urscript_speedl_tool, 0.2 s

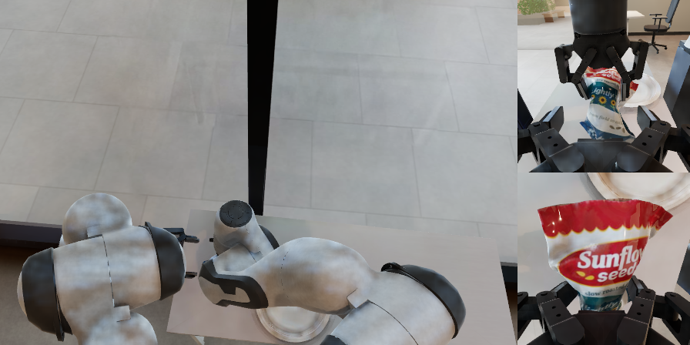R -62 1109 331, -9 100 -3, -1 -3 -100, 59. L -150 1071 335, 94 35 2, 1 4 -100, 85. Camera 1240, 2 87 49, 100 -2 0

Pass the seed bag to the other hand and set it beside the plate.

speedl(in_tool([0.002, 0.000, 0.000, 0.00, 0.00, 0.02]), a=5) # right
rq_move(198) # right
speedl(in_tool([0.001, 0.001, -0.003, 0.00, 0.00, 0.00]), a=5) # left
rq_move(0) # left
